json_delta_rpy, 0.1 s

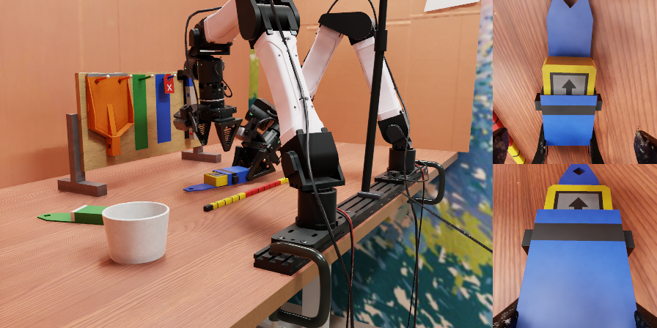R 343 -54 19, 21 78 -59, 97 -26 1, 59. L 365 27 106, 3 -12 -99, 97 -25 6, 78. Camera -320 965 277, 53 -83 -19, -84 -54 0

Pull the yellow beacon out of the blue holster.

{"right": {"position": {"x": 0.6, "y": 0.0, "z": -0.1}, "rotation": {"roll": 0.2, "pitch": -0.1, "yaw": 0.1}, "grip": 0.19}, "left": {"position": {"x": -0.8, "y": 0.0, "z": -0.5}, "rotation": {"roll": 0.0, "pitch": 0.1, "yaw": 0.0}}}
